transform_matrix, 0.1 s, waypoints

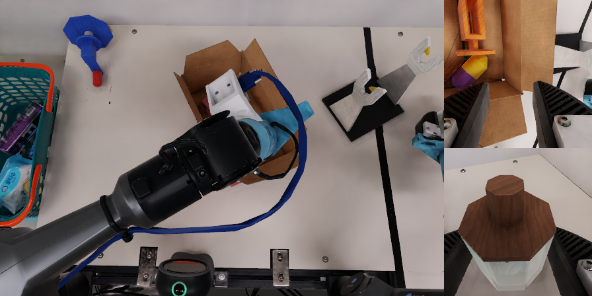R 355 -522 54, 85 -30 -43, -34 -94 -1, 66. L 277 -108 198, 38 -34 -86, 36 -80 48, 42. Camera 110 -32 700, 27 1 -96, 1 -100 -1
right matrix: 0.404 -0.340 0.849 0.355 -0.151 -0.940 -0.304 -0.522 0.902 -0.005 -0.431 0.054; gripper: 0.066
left matrix: 0.854 0.358 0.376 0.277 0.488 -0.802 -0.345 -0.108 0.178 0.478 -0.860 0.198; gripper: 0.042

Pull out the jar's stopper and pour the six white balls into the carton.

right matrix: 0.368 -0.326 0.871 0.359 -0.128 -0.945 -0.300 -0.522 0.921 -0.001 -0.389 0.070; gripper: 0.025
left matrix: 0.860 0.357 0.366 0.273 0.482 -0.804 -0.348 -0.106 0.170 0.476 -0.863 0.203; gripper: 0.043
